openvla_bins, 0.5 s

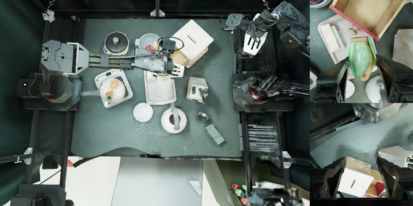R 347 -210 745, 0 18 98, -40 90 -17, 60. L 49 -129 857, 10 -3 99, 98 17 -10, 42. Camera 946, -1 -18 -98

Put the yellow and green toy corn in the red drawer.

128 128 128 128 128 128 243 140 88 127 120 146 192 153
